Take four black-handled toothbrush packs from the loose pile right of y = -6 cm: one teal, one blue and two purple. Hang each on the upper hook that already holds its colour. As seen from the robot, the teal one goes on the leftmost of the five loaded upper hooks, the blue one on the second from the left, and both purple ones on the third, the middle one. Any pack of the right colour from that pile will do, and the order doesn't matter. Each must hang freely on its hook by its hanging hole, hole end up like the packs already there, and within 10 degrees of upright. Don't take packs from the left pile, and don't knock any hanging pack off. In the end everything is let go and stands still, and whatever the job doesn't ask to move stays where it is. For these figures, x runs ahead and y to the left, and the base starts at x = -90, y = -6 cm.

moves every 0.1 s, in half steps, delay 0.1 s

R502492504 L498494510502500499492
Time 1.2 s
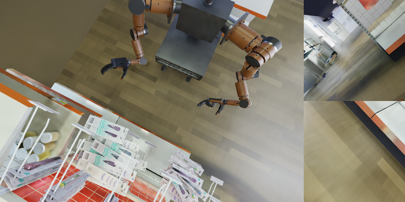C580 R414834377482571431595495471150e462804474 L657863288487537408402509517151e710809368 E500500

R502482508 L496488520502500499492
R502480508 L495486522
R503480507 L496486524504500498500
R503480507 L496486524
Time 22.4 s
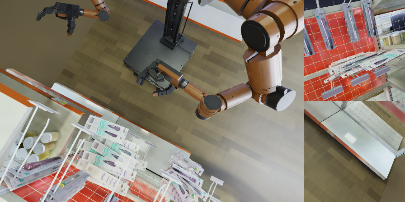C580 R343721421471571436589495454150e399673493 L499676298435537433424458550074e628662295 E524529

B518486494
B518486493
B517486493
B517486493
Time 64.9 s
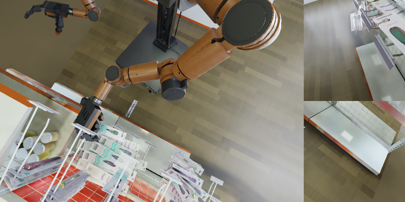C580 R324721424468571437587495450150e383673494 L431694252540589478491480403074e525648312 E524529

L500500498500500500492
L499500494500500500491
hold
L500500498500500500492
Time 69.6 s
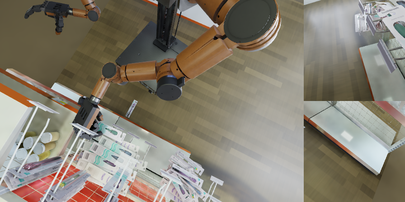C580 R324721424468571437587495450150e383673494 L432690252542588480496480402043e522643310 E524529

L499506496
L499504496
L500504498
L500504498
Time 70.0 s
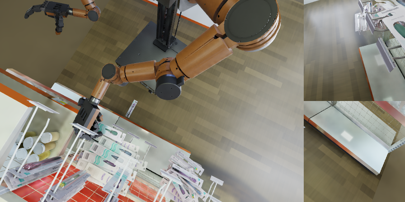C580 R324721424468571437587495450150e383673494 L432691251542589480497480402043e521642310 E524529

L498504499
L498504499
L500504498500498500500
hold
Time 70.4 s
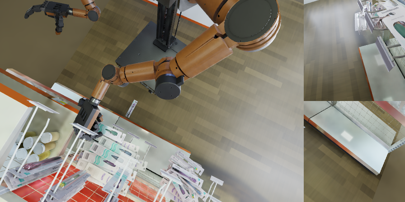C580 R324721424468571437587495450150e383673494 L431693251542589481497480402043e521642310 E524529

L500502500
hold
L500502500
L500504500
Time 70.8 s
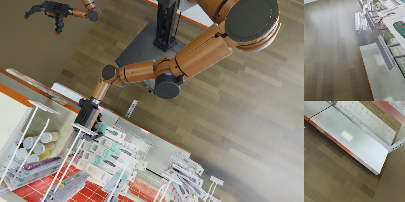C580 R324721424468571437587495450150e383673494 L432693251542589481498480402044e520641311 E524529

L500504500
L500504500
L498504500
hold
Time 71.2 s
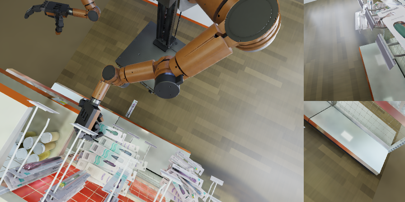C580 R324721424468571437587495450150e383673494 L431694251542589481498480402044e520641311 E524529

L500500500500500500523
L500500500500500500523
L500500500500500500507
hold
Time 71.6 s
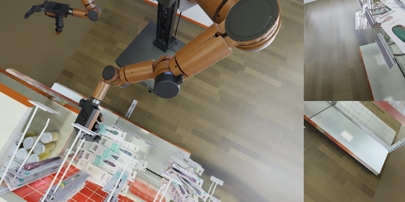C580 R324721424468571437587495450150e383673494 L431695251542589481498480402066e520641311 E524529

hold
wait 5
L502498500494502501500
L504496499489504505500
L506498499487504505500
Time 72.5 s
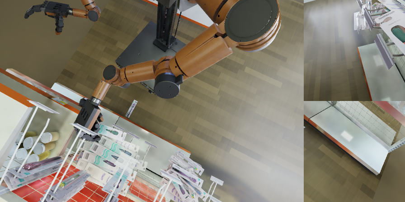C580 R324721424468571437587495450150e383673494 L431694251541589478497477403066e521642311 E524529

L506500499487504505500
L504500499486506503500
L506498499488506503500
L504498499494502501500
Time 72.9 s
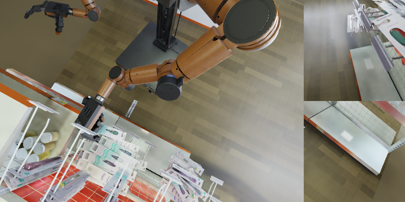C580 R324721424468571437587495450150e383673494 L432694251536587467494467406066e524645309 E524529

L501500498
hold
L500500498500500500491
L499500496500500500491
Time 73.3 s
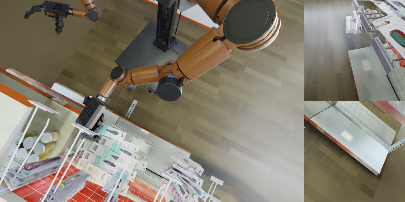C580 R324721424468571437587495450150e383673494 L433694250536587466494466406062e525646309 E524529

L500498498500500500487
L500498500500500500489
hold
hold
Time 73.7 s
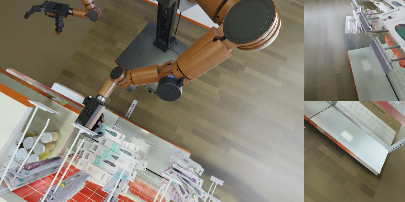C580 R324721424468571437587495450150e383673494 L432694250536587466494466406045e525646308 E524529

hold
hold
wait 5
L501496504
L502492510
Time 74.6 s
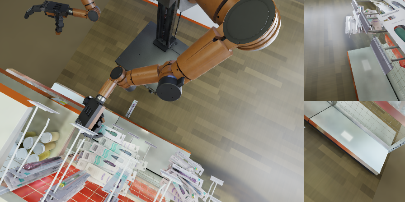C580 R324721424468571437587495450150e383673494 L432693250536587466494466406046e525646308 E524529

L506490515
L507490519
L503494512
L501488506
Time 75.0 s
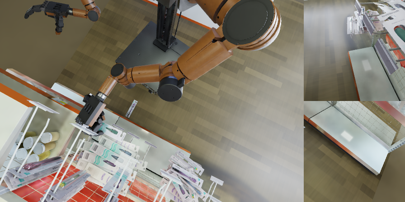C580 R324721424468571437587495450150e383673494 L434692253536587466494466406046e527648308 E524529

L504478507
L502482508
L501482506
L501476506
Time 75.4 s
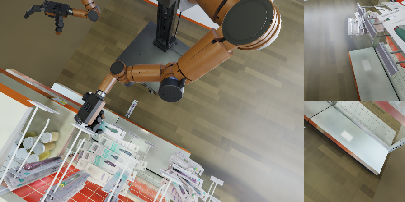C580 R324721424468571437587495450150e383673494 L434688255536587466494466406045e527649308 E524529

L501480506
L501480506
L504476507
L501480506
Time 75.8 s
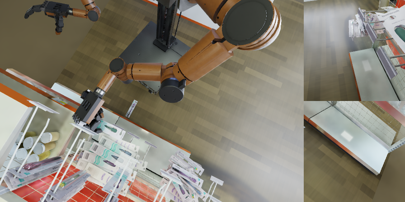C580 R324721424468571437587495450150e383673494 L435683256536587466494466406045e528649307 E524529

L500492502
hold
hold
hold
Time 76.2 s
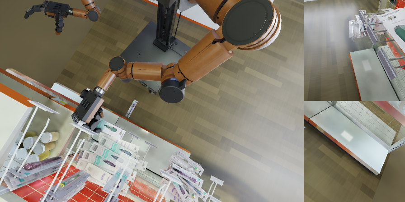C580 R324721424468571437587495450150e383673494 L435681256536587466494466406045e529649307 E524529

L497496497498504500500e506504492
L492490485491514498500e521510476
L490480476482528492500e540518455
L490472476472538488500e559522440
L493466487468546485500e574522432
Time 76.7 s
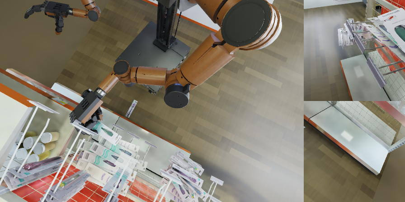C580 R324721424468571437587495450150e383673494 L432678253532581452478457413046e535652300 E524529

L503464503460552481500e587518427
L512464524455556478500e595508425
L520470549455556478500e594500431
L528478565458552479500e589492441
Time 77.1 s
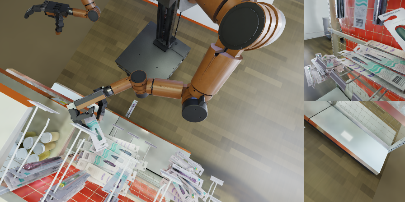C580 R324721424468571437587495450150e383673494 L433669257516557419440441447046e553655285 E524529

L533486568463546482500e577488452
L527492561472536486500e557486465
L520498538484522492500e534490479
L510500514495508497500e513496493
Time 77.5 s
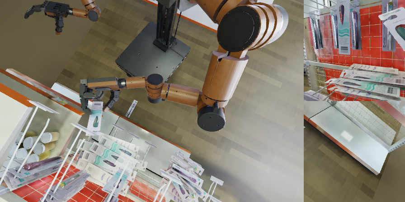C580 R324721424468571437587495450150e383673494 L439666270493534406422440484046e568653276 E524529

hold
hold
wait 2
L499504502e501504504
L500512510501502498500e506514515
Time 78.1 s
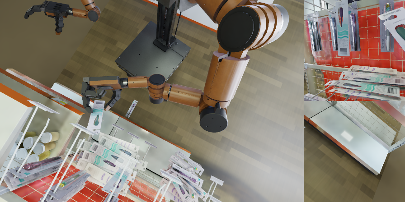C580 R324721424468571437587495450150e383673494 L439667271492533406421441486045e570653276 E524529

L502524518502504493500e513528528
L505536521502506491500e520538540
L510544524504508493500e527544553
L516548523504508493500e535550566
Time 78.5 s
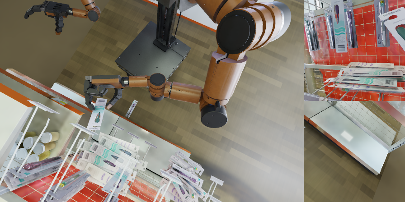C580 R324721424468571437587495450150e383673494 L440672275489534406417445489046e573659283 E524529

L527552516500506492500e541550576
L535550510501506496500e550548589
L548550501501504498500e558542595
L563550489500502498500e564534600
